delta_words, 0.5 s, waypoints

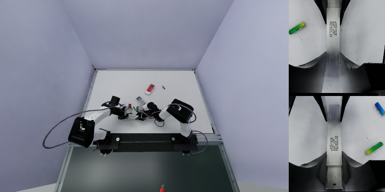R -63 938 354, -94 34 -3, -3 0 100, 27. L -136 915 351, 70 71 3, 4 1 -100, 26. Camera 957, 1 85 52, 100 -1 0

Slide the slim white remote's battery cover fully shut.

R near 2 ccw 1 close 5 L down 1 away 1 tipaway 0 open 15
